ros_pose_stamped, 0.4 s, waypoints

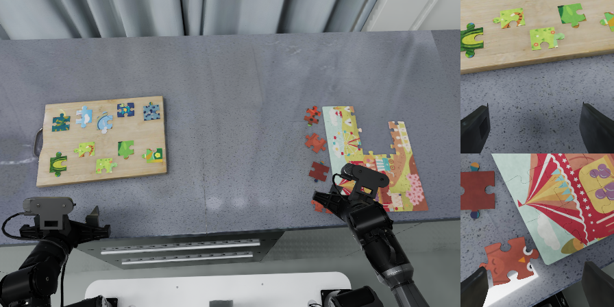R 218 -297 77, 42 -17 -89, -40 -92 -1, 64. L 206 306 104, 72 0 -69, -2 -100 -3, 69. Camera -1 4 859, 41 -4 -91, -3 -100 3
right_pose: {position: {x: 0.2184, y: -0.2970, z: 0.0766}, orientation: {x: 0.951, y: -0.201, z: 0.231, w: 0.041}}
right_gripper: {position: 0.0636}
left_pose: {position: {x: 0.2064, y: 0.3058, z: 0.1042}, orientation: {x: -0.920, y: 0.017, z: -0.391, w: 0.007}}
left_gripper: {position: 0.0691}

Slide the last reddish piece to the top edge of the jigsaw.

right_pose: {position: {x: 0.2034, y: -0.3404, z: 0.0866}, orientation: {x: 0.941, y: -0.168, z: 0.290, w: 0.041}}
right_gripper: {position: 0.0608}
left_pose: {position: {x: 0.2111, y: 0.3078, z: 0.0908}, orientation: {x: -0.932, y: 0.011, z: -0.363, w: 0.001}}
left_gripper: {position: 0.0702}
